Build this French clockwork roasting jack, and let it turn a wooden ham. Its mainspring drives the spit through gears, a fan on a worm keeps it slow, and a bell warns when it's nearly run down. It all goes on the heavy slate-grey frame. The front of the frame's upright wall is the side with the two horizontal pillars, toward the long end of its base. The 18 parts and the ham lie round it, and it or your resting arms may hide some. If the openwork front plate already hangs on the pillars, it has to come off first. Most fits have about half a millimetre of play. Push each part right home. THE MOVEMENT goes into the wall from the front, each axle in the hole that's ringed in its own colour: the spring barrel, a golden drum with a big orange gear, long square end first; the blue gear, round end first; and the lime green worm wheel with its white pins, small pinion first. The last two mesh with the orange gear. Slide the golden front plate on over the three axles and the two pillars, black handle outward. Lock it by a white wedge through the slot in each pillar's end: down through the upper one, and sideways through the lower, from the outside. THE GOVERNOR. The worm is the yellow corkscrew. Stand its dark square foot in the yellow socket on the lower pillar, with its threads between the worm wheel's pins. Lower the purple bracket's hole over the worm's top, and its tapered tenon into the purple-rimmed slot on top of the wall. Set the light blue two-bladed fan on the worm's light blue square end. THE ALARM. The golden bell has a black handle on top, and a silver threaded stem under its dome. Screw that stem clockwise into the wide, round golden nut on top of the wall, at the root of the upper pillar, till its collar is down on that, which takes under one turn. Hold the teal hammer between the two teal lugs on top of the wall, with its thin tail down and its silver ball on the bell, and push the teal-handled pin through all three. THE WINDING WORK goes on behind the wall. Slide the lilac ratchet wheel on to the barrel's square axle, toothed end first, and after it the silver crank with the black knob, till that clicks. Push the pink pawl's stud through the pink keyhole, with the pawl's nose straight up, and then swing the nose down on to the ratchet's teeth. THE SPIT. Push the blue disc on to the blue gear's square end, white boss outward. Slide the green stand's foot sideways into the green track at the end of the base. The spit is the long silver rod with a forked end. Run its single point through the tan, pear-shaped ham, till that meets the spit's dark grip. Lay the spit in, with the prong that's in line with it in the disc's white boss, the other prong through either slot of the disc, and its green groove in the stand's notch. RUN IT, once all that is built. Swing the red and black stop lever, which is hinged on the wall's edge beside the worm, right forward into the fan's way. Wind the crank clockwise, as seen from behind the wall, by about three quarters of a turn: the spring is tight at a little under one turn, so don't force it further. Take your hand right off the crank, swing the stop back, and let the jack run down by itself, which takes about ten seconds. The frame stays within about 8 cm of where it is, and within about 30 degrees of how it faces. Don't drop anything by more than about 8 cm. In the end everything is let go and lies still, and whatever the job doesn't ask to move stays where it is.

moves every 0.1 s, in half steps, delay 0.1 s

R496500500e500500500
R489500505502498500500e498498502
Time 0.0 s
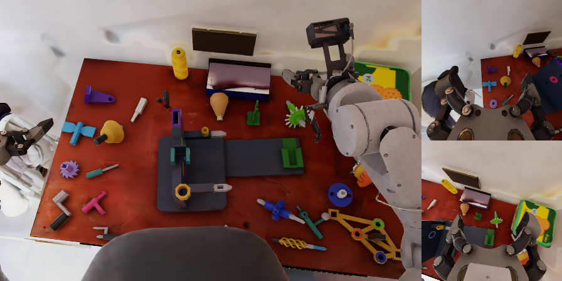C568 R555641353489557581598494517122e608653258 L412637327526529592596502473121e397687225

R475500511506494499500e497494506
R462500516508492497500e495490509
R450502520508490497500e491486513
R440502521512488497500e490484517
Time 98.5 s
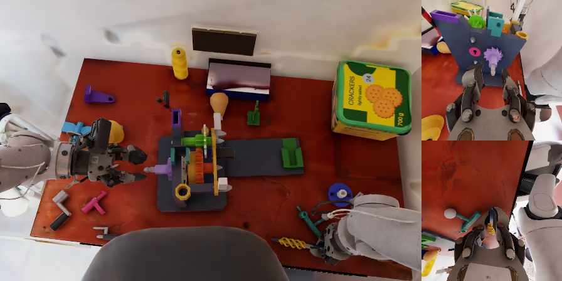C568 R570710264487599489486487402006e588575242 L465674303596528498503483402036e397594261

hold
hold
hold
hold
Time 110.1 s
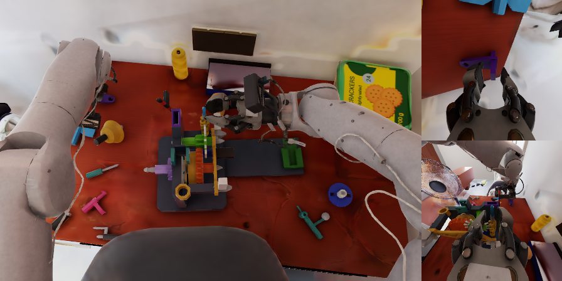C568 R499654331400506502501498600024e583603272 L409699370466590528407464501031e434613281

R521494504 L496508500500500500471
R518494502 L498502500500500500471
R518494502e498492498 L498502500500500500484
R516494502e496492498 L500500500500500500490
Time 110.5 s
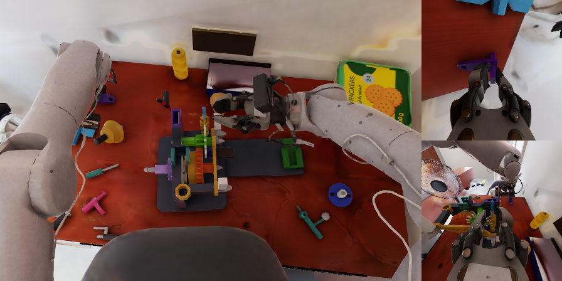C568 R503654331400505502502498600024e585604271 L409701370466590528407464501011e434614282

R512496501 L500500500500500500490
R512494503 L500500500500500500490
R514494502
R510494503
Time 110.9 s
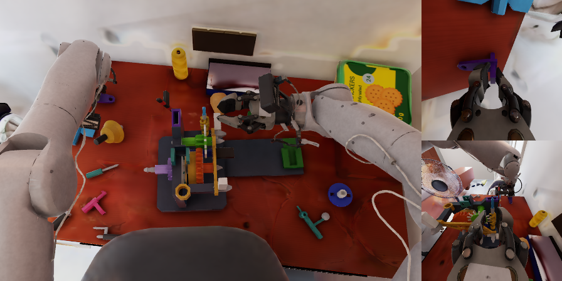C568 R506654331400506502502498600024e585603271 L408701370466590528407464501011e434614282

R504494502
R500494502
R502494502
R502496502
R500496502
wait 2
R513502493502498496500 L500484500
R524506483505498491500 L500466500
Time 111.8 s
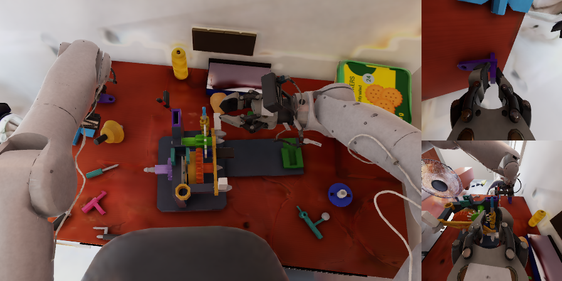C568 R507653331400506502501497600024e587603270 L408701370466590527407464501011e434614282

R541512471509496487505 L505450493
R552516460512494481505 L510446485500500498490
R554514464512494483500 L514452482
R554510464512494483505 L523454471502502496490
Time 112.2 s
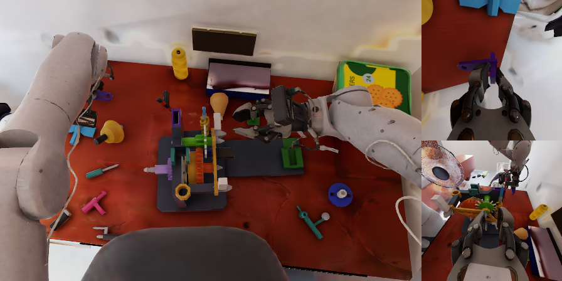C568 R515656325402517498497491600028e591599265 L409692368466590527407464501011e434606279

R556514462512494481505e516466464 L531456456499502494490
R558514459514494478500e514462460 L537450452499502494490
R533508474509498487500 L523468473
R534506476509498489500 L525470471500500496490
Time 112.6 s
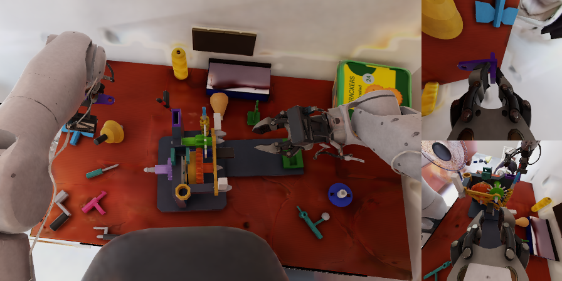C568 R526659317405531496490484598032e595593258 L414684360469591527406467502011e435593274

R548516465510494483500 L530466459499500494490
R560516459512494479500 L537452454499502494490
R534506476509496489500e500478478 L523468473
R532506478509496489507e496476478 L523470471500502496490e489466471
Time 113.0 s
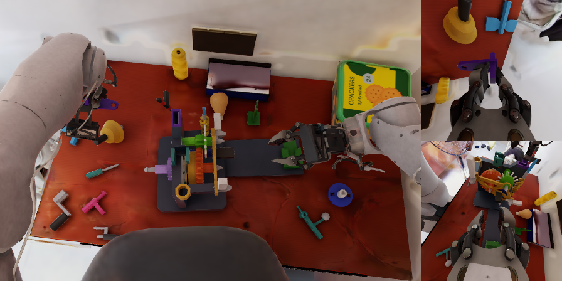C568 R535662311409542495485478596032e598590252 L419678353472592526405470503011e435583268

R544518465510494481507 L531464456499502494490e486458461
R556518460512494479505 L539452451501502492490
R532508476509496489500 L523468471
R528508483509496487505 L523470471500500496490
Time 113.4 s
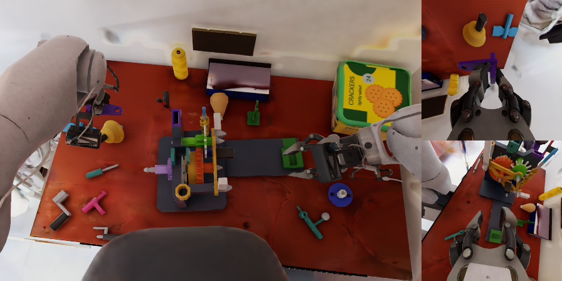C568 R543665305415552494478474594039e599585246 L425671345475593526404473504011e434576261

R540514476510494481500 L530464459498500496490
R547516471512494479500 L539454453499502494490
R545516473512494477500e487472469 L544454457501502494490
R542518477511494475500e481470474 L548454461501500492490
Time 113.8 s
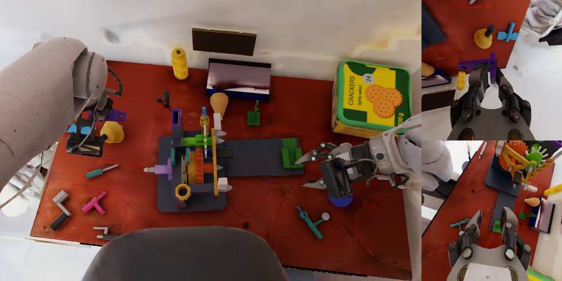C568 R551668300423563495471471591043e599582240 L430664337478594525403476504011e434570254

R538516482509494475500 L547460467499500492490
R534516484510494477500 L551462472499500494490
R533518488509494475500 L558462476501500494490
R529516491508496477500 L556464482501500494490
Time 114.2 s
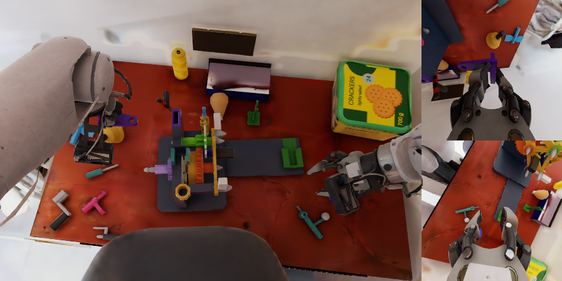C568 R559671296435576497462471588043e596577236 L440657331483595525402481504011e435566247

R525516493507496475500 L557468490501498492490
R526518497507494473500 L564470495501498492490e506498495
R522516498507494475500 L564470497503498492490
R520516498508494477500 L569472503503498492490
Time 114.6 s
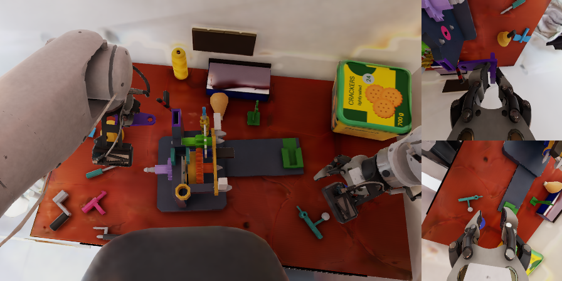C568 R565675295452588500454474585043e591573233 L453650328488596525401487501011e438564245

R520518498508494477500 L571474508501496492490
R522518500507496475500 L576474510501496492491
R522516498507496475500 L574478510501496492490
R520516498507494475500 L574476510503496492490
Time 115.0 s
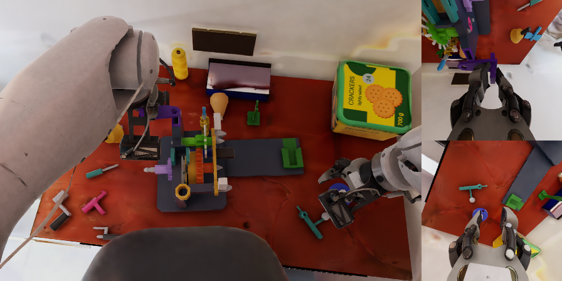C568 R570679295466594503448478583043e588571233 L465646330492596526400492498011e442565245

R520516498507494475500 L572478510503496492490
R510510499504496485500 L545486505
R514512498506494481500 L528504503e499508512
R528520501509492469500 L524518501500500496490e498508516
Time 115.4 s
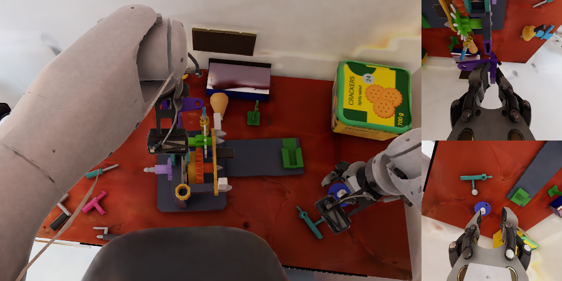C568 R574681295480598507443483580043e583569232 L476642331495596527400496495011e446567247

R530524497508492465500e449484510 L520514500
R524522497509494469500e451488511 L506504499
R517520494505494475500
R513516495504494481500
